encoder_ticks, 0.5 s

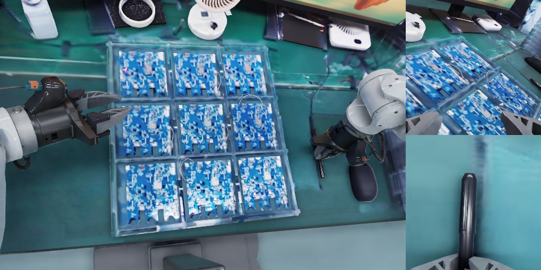R joints -12 -22 -16 -103 -24 -54 62, 300 -308 16, -24 0 -97, 0 100 0, 9. L joints 105 -50 -108 -106 -36 42 -65, 371 203 167, 41 -85 -33, -72 -53 45, 39. Camera 137 183 722, 29 -23 -93, -7 -97 22
1908,1801,1864,881,1772,1430,2757,9,3237,1477,822,837,1642,2523,1309,39

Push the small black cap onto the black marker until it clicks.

1907,1800,1863,880,1772,1431,2756,26,3237,1478,822,837,1641,2523,1310,40
